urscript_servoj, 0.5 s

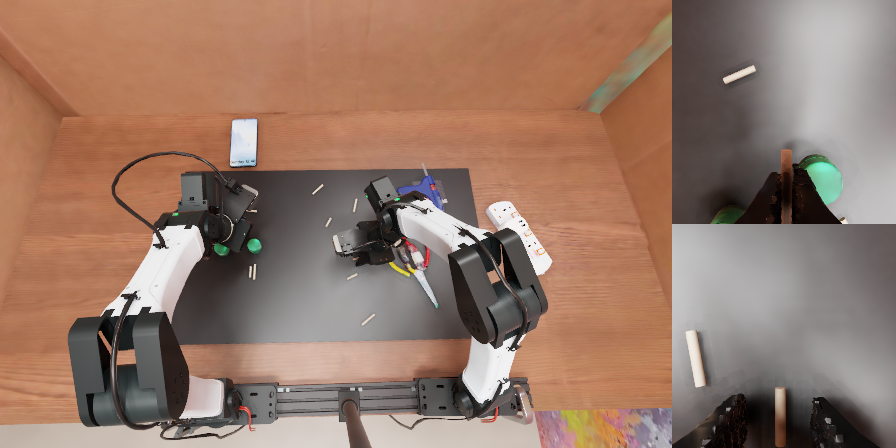R joints 24 119 74 -44 -25 -81, 315 -41 18, -13 41 -90, 97 25 -3, 29. L joints 3 97 61 -33 11 29, 372 229 89, 36 -19 -91, -49 -87 -1, 4. Camera 80 33 853, 36 -2 -93, -3 -100 1
servoj([0.4136, 2.0819, 1.2867, -0.7721, -0.4448, -1.4140]) # right
rq_move(179) # right
servoj([0.0510, 1.6891, 1.0561, -0.5803, 0.1963, 0.5140]) # left
rq_move(245) # left

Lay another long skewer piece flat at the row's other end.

servoj([0.4081, 2.0827, 1.2880, -0.7732, -0.4403, -1.4142]) # right
rq_move(178) # right
servoj([0.0090, 1.3981, 0.6011, -0.3694, -0.0037, 0.0037]) # left
rq_move(255) # left
